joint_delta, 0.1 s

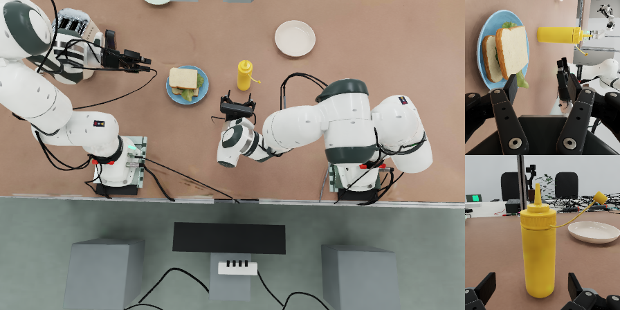R joints 102 41 -14 -113 -70 105 152, 257 -5 103, 96 -15 -24, -16 -99 -2, 88. L joints 2 5 15 -154 -70 103 72, 343 382 165, 1 -94 -35, -2 -35 94, 63. Camera -255 26 1172, 21 0 -98, 1 -100 0

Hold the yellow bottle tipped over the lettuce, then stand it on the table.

R499505502512525486477501 L511502502508525483483501
